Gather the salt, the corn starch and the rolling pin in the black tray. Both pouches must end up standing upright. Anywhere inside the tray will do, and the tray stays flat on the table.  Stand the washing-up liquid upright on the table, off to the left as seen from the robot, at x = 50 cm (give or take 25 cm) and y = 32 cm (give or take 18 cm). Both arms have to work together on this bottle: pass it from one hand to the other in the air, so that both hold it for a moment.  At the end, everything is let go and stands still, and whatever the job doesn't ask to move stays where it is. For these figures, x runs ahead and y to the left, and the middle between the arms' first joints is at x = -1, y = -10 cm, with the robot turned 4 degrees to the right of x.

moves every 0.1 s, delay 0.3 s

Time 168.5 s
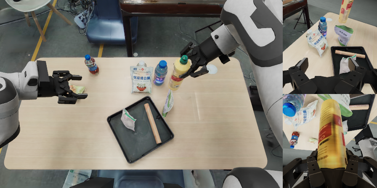C567 R537636333432571481527500404051e559566231 L446644319577558527540489409085e423555198

R462484493 L522489503508507490500
R460484493500503500490 L523488503508508489500
R456483493500503500490 L526487503509508488500
R464483494500503500490 L521489504508507490500
R462483494500503501490 L522490504508507490500
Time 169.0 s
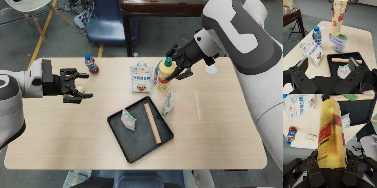C567 R523635330432571481527500404051e555563227 L453641319584549523531491405085e423555200

R461483494500503501490 L523490504508507490500
R458483494500503501490 L525490504509508489500
R464484495500503501490 L521491504508506490500
R467484495500503501490 L521494505506504492500
R472484496500503501490 L520496506505502494500
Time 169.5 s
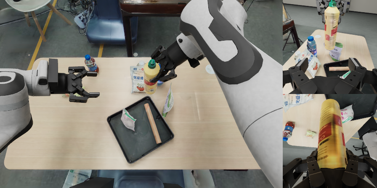C567 R508634327433571481527499404051e552561223 L462638319590540518522495403085e423555205

R477484498500503501490 L520497506505501495500
R480484499500503501490 L518497505505501495500
R482484499501503501490 L516497505504501496500
R485484500501503501490 L513498505504500497500
R486484500500503501490 L512497505504500497500
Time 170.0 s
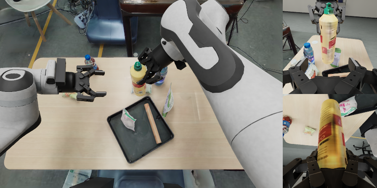C567 R496634325433572480527499404051e550561221 L468638320593535514517497401085e424555209

R488484500500503502490 L511497505504499497500
R488484500500503502490 L511498505504499497500
R488484500500503502490 L511498506504499498500
R490484500500503501490 L510499506505499498500
R492484501500503501490 L507499506505499498500
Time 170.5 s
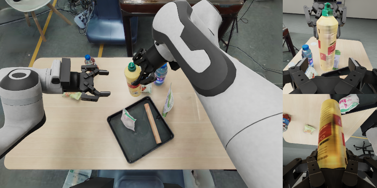C567 R492633324433572481527500404051e549560221 L472638320593533513515496401085e424555210

R494485502500503501490 L505498506504499498500
R496485502500503501490 L504498506504498498500
R497485502500503501490 L504497505504498498500
R497485502 L504497505504498498500
R497486502 L503499503503499499500
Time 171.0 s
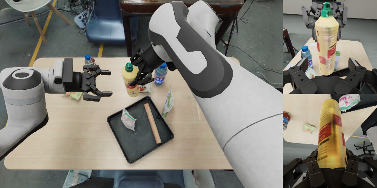C567 R490633323433571481527499404051e549560220 L474638321594533513515497401085e425555211

R498490501 L502500502
R500495502
R501499502
R502502502
R501502502
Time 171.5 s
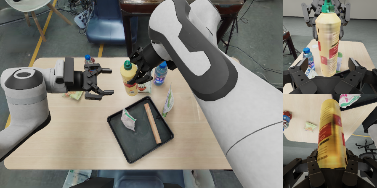C567 R489630323432571482525500403051e549560219 L475638322594531515516500401085e425555211

R500502502
R499502501
R499502501
R499502501
R500502501
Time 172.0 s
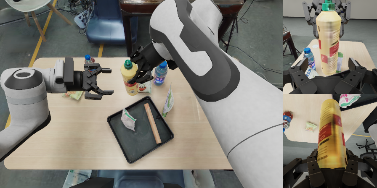C567 R489629324432571483524500403051e549559218 L475638322594531515516500401085e425555211

hold
hold
hold
R500498501
R500498501
hold
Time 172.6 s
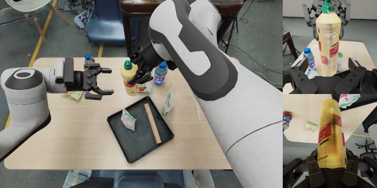C567 R489630324432571482524499403051e549560219 L475638322594531515516500401085e425555211

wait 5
L514504501
L526508503
L531510504
L533512505
L529512506
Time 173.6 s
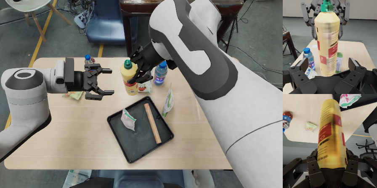C567 R489630324432571483524500403051e549560219 L476638322594531515516500401085e425555211

L524511507
L520509508
L516507508
L514506509
L513505509
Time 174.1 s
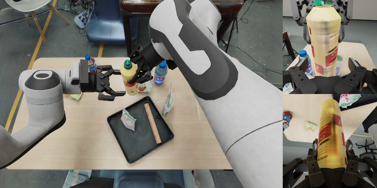C567 R489630324432571482525500403051e549560219 L486641322594531514515499401085e427556213

L512504509
L513504510
L513503510
L511502510
L508502510
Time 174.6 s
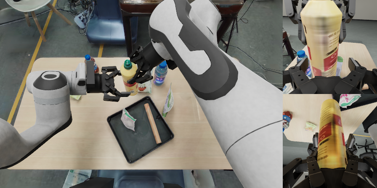C567 R489630324432571482525500403051e549560219 L490643323594531515516499401085e428556215

L505501509
L504501509
L504500509
L504500509
L504501508
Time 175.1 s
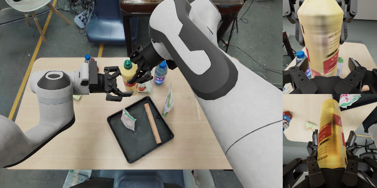C567 R489630324432571482525500403051e549560219 L492644323594531514516499401085e429556216

L503501505
L501501503
hold
L498499500
L498499500
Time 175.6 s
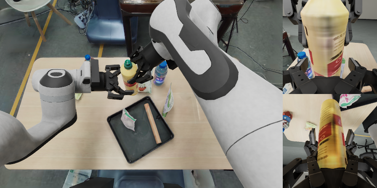C567 R489630324432571482524500403051e549560219 L494644325594531515516500401085e429556217

L498499499
L498499499
hold
L500499498
L500499498
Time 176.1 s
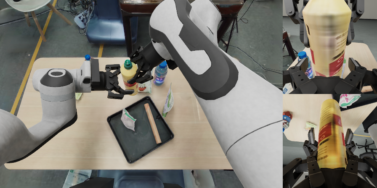C567 R489630324432571482525500403051e549560219 L493644326594531515516500401085e429556218

L500499498
L500499498
L500499498
L500499498500500500460
L500499498500500500460
L499499498500500500460
L499499498500500500460
L499499498500500500460
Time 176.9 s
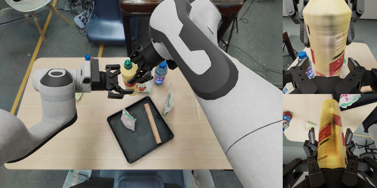C567 R489630324432571482525500403051e549560219 L493644326594531515516500401078e429556218

L500499498500500500460
L500499498500500500460
L500499498500500500460
L500499498500500500460
L500499498500500500460
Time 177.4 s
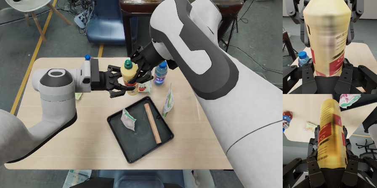C567 R489630324432571483524500403051e549560219 L493644326594531515516500401049e429556218

hold
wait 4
R500500501501500500534
R500500501501500500534
R500500501501500500534
R501501500500500500527
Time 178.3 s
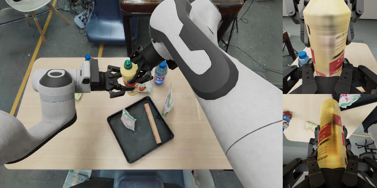C567 R489629324432571482525499403051e549560219 L493644325594531515516500401049e429556217

R501504499500500499518 L501497502
R502507498499500499509 L500495504
R502507498 L499494505
R502507498 L499495504
R502506498 L499496504
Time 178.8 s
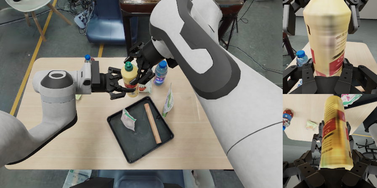C567 R488628324431570483525501403085e549560219 L494645324594531515516499401049e429556217

R502505499 L500498504
R501503500 L500499504
R501502501 L500500503
R501501501 L500501503
R501501501 L500501502
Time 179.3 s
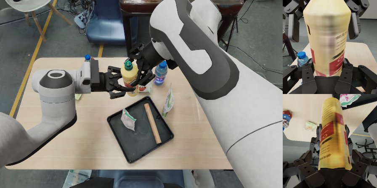C567 R489629324431570482525500403085e549560219 L493644324594531515516500401049e429556217

R501501501 L500502502
L500502501
L501502501
L501502501
L501502501
hold
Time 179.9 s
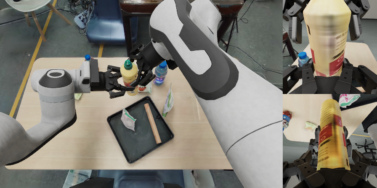C567 R489629323432571482525499403085e549560219 L493644325594531516516501401049e429556217

hold
hold
hold
hold
hold
hold
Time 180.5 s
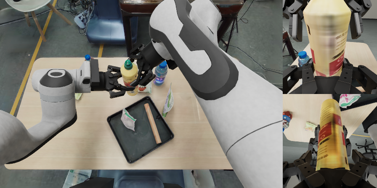C567 R489629324432571482525500403085e549560219 L493644325594531515516500401049e429556218

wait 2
R510489503
R520479505
R525473506
R531465505500498500500
R532461503499496499500
R532458503499494499500
R523468502499494499500
R527474503500490497500
R532479504500486495500
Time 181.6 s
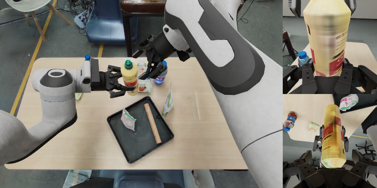C567 R498620327433572483526502403085e551560220 L493644325594531515516500401049e429556218

R534481505501484495500
R540486507502482495500 L488503499
R545492508502481495500 L476506498
R548496508502481495500 L466510498
R546505508502481495500 L458518495
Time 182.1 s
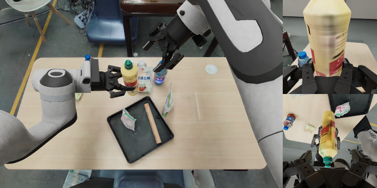C567 R509611327439576478537502407085e552561224 L493644325594531515516500401049e429556218

R543513508502481495500 L455524493
R540518506502481495500 L455528491
R528514504501485497500 L467524491
R522519502501485497500 L468524491
R518525501501484496500 L467524490
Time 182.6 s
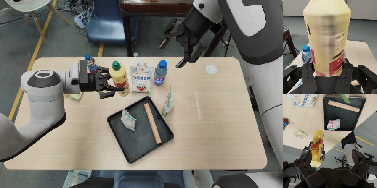C567 R526613330452582470556503417085e555566233 L481647325594531516517498402049e427557219

R518532499502483495500 L462527490
R511525499501486497500 L468522491
R505529500502486497500 L466523491
R503534500503485496500 L465524490
R502541499503483495500 L462527490
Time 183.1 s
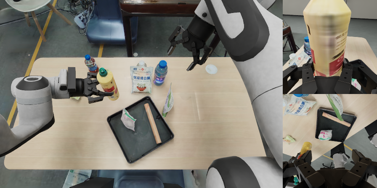C567 R535623332463586464570500428085e555570238 L468655323594531516517498402049e425558223

R500533497502487497500 L469522492
R499535496502486497500 L468523493
R500537496503485496500 L466523493502502500490
R500541496503484495500 L462525493502503500490
R499532495502487497500 L469521495502503500490
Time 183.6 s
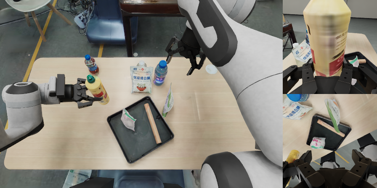C567 R537636333474589462581498441085e554571240 L456663321593531517518498402049e423559228

R498534494502487497500 L467522495502503500490
R500536495503486496500 L465524495502503499490
R501541494503484495500 L461526494502503499490
R500533494502487496500 L468522495
R499533492502488497500 L467524494
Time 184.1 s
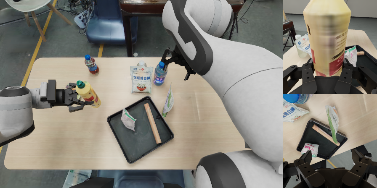C567 R537649333486591462589495455085e552572241 L444670319593532517518499402049e420562234

R500534492502489497500 L466524494
R501538490502488497500 L462526493501503500490
R501530490501491498500 L469521494
R500523490500494499500 L468524493502502499490
R500517490500496500500 L468526493502503499490
